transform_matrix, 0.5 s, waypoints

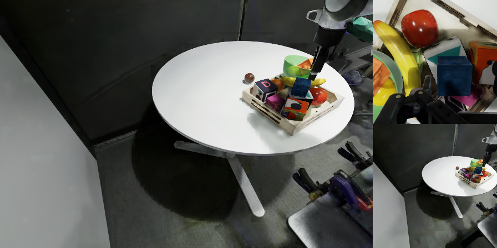R 513 -112 176, -2 0 -100, -57 82 1, 80. Camera 148 550 571, 65 -25 -71, -43 -90 -8
matrix: -0.819 -0.574 -0.019 0.513 -0.574 0.819 -0.005 -0.112 0.018 0.007 -1.000 0.176; gripper: 0.080

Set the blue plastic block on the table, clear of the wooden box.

matrix: -0.812 -0.584 -0.010 0.530 -0.584 0.812 0.001 -0.108 0.007 0.007 -1.000 0.169
